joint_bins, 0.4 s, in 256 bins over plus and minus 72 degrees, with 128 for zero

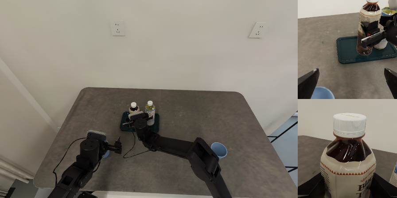R joints 53 128 90 29 32 4, 455 141 173, 92 35 -17, 35 -94 1, 51. L joints -17 38 36 -24 -6 -3, 269 237 216, 87 -16 -47, -18 -98 0, 88. Camera -57 40 840, 68 2 -73, 4 -100 0

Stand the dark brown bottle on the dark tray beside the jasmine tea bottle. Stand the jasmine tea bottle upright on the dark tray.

128 151 167 113 135 129 33 127 127 127 129 127 127 255
